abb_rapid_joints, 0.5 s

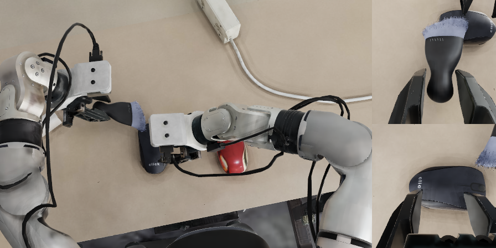R joints -93 -41 99 1 72 17 21, 267 53 48, -1 63 -77, 100 2 0, 42. L joints -87 50 -85 53 -43 -5 -86, 336 144 89, -11 -55 -83, -99 7 8, 28. Camera 73 33 934, 25 -3 -97, -11 -99 0
T_ROB_R: MoveAbsJ [-93.4,-41.2,99.1,1.0,72.4,16.6,21.2], vmax, fine, tool0;
T_ROB_R: g_MoveTo 41.6;
T_ROB_L: MoveAbsJ [-87.5,50.4,-85.4,53.3,-43.0,-4.8,-86.5], vmax, fine, tool0;
T_ROB_L: g_MoveTo 28.4;

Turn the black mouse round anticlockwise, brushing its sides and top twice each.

T_ROB_R: MoveAbsJ [-101.4,-60.5,98.8,-10.4,73.4,18.4,31.3], vmax, fine, tool0;
T_ROB_R: g_MoveTo 64.0;
T_ROB_L: MoveAbsJ [-75.6,85.3,-82.9,1.6,-59.3,12.4,-46.6], vmax, fine, tool0;
T_ROB_L: g_MoveTo 0.0;
